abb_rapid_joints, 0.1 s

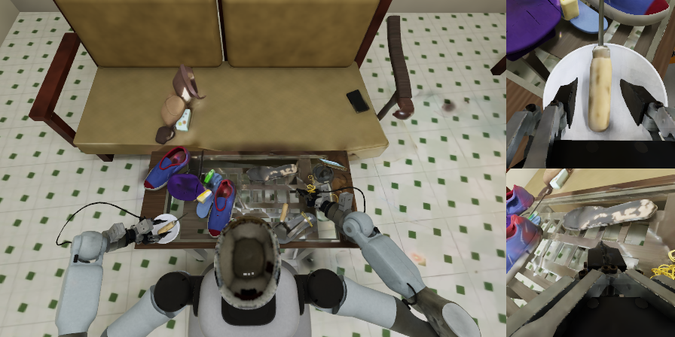R joints -149 18 106 136 103 -22 -3, 390 -206 92, 65 58 -50, 39 -81 -43, 0. L joints 141 -39 -107 -122 -42 10 69, 245 339 51, 37 -62 -69, -88 -47 -5, 49. Camera -17 -4 1147, 43 -1 -90, -1 -100 1
T_ROB_R: MoveAbsJ [-149.3,18.0,105.7,135.9,102.9,-22.1,-3.0], vmax, fine, tool0;
T_ROB_R: g_MoveTo 0.0;
T_ROB_L: MoveAbsJ [140.8,-39.5,-107.3,-121.8,-41.7,10.1,69.4], vmax, fine, tool0;
T_ROB_L: g_MoveTo 48.7;

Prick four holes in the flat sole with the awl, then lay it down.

T_ROB_L: MoveAbsJ [141.0,-39.0,-107.2,-122.1,-41.7,10.5,69.3], vmax, fine, tool0;
T_ROB_L: g_MoveTo 7.0;
